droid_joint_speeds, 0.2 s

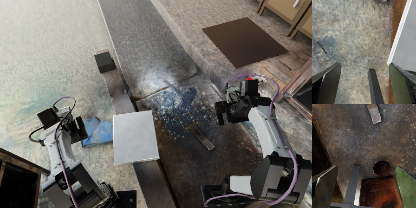R joints -12 78 64 -51 -10 -16, 286 -288 540, 43 8 -90, 13 -99 -3, 87. L joints 35 78 55 -38 11 14, 261 405 508, 50 12 -86, 30 -95 5, 72. Camera -90 47 1266, 56 -2 -83, -6 -100 -2

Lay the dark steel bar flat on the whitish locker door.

[-0.04, 0.18, -0.64, 0.89, -0.15, -0.19, 0.00, 0.48, 0.41, -0.65, 1.18, 0.19, 0.11, 0.25]
